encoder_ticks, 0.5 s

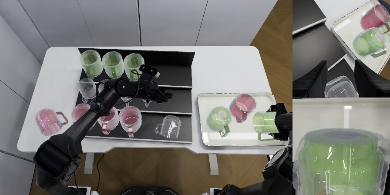R joints -42 101 -68 17 53 37, 298 -512 69, 29 2 -96, -96 -1 -29, 85. L joints -32 102 -92 -42 48 20, 361 -58 205, 26 -71 -65, -61 -65 45, 34. Camera -7 -7 881, 46 3 -89, 2 -100 -2
1573,3198,1272,2240,2647,2469,85,1688,3210,1002,1573,2594,2273,34

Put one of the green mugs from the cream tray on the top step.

1573,3172,1234,2222,2702,2488,44,1672,3205,1067,1285,2456,2588,34
